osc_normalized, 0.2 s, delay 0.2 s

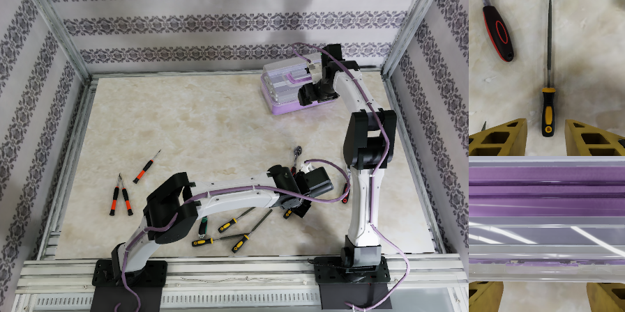R 552 -260 83, 39 13 -91, 27 -96 -2, 60. L 184 -161 90, 32 -25 -91, -64 -77 -1, 25. Camera -170 2 965, 49 1 -87, -1 -100 -2

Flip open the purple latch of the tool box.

[0.000, 0.000, -0.033, 0.000, 0.006, 0.000, -0.27, 0.000, 0.000, 0.000, 0.000, 0.000, 0.000, 0.48]
